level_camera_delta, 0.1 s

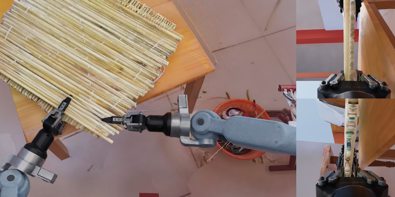R -124 870 308, -100 0 5, 1 100 7, 22. L -229 866 379, 47 -4 88, -2 100 5, 22. Camera 1385, 0 92 40, 100 0 0

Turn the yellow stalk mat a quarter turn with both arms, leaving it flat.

R477492513501508502497 L481490526502510500478
